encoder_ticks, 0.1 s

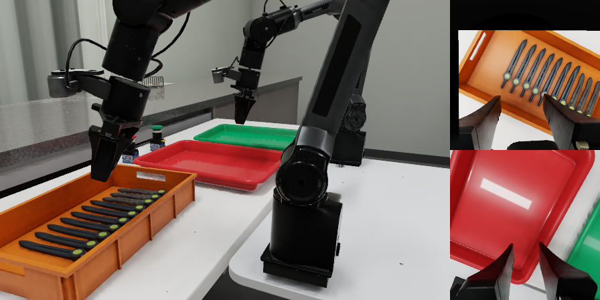R joints 38 88 -63 -1 59 15, 249 -111 126, 16 8 -98, 43 -90 0, 31. L joints 11 78 -49 7 46 -27, 271 361 134, 30 18 -94, 51 -86 0, 60. Camera -89 745 293, 39 -88 -27, -91 -41 0
2475,3049,1335,2031,2723,2218,31,2169,2938,1491,2130,2569,1743,60

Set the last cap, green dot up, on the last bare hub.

2475,3049,1335,2031,2723,2218,31,2151,2901,1533,2069,2522,1887,60
